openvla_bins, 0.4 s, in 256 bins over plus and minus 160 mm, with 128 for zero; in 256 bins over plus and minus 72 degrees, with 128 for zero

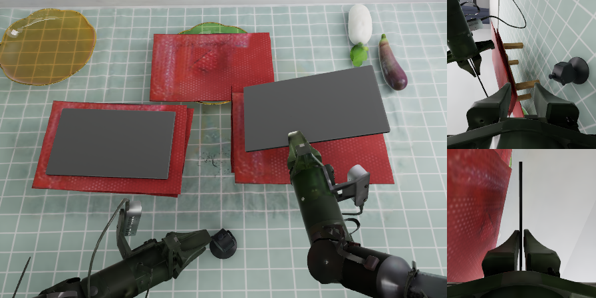R 127 -16 691, -14 -79 59, -26 -55 -79, 6. L -39 156 678, 80 -29 52, -28 59 76, 30. Camera 813, -2 -45 -89

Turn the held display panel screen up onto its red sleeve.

128 134 133 124 119 136 0 128 128 128 128 128 128 79
